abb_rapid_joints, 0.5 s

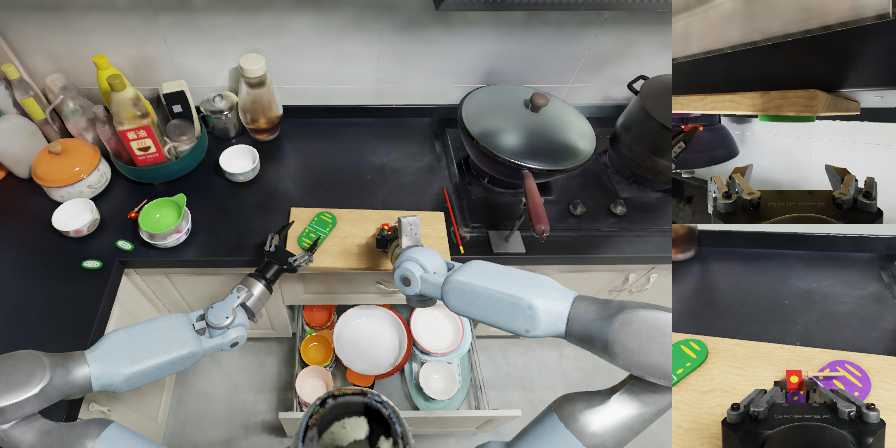R joints -93 -55 72 117 155 -4 44, 581 -111 50, 76 9 -64, 11 -99 0, 17. L joints 112 28 -68 -126 87 23 24, 561 89 75, 85 -53 -5, 53 85 0, 79. Camera 2 18 891, 58 0 -82, 0 -100 0
T_ROB_R: MoveAbsJ [-93.2,-55.4,72.3,117.1,155.0,-3.6,44.3], vmax, fine, tool0;
T_ROB_R: g_MoveTo 17.1;
T_ROB_L: MoveAbsJ [111.7,28.1,-68.2,-126.2,86.9,22.6,23.5], vmax, fine, tool0;
T_ROB_L: g_MoveTo 79.0;

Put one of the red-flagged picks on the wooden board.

T_ROB_R: MoveAbsJ [-101.3,-60.5,78.5,107.7,153.3,-7.2,43.2], vmax, fine, tool0;
T_ROB_R: g_MoveTo 0.0;
T_ROB_L: g_MoveTo 79.6;
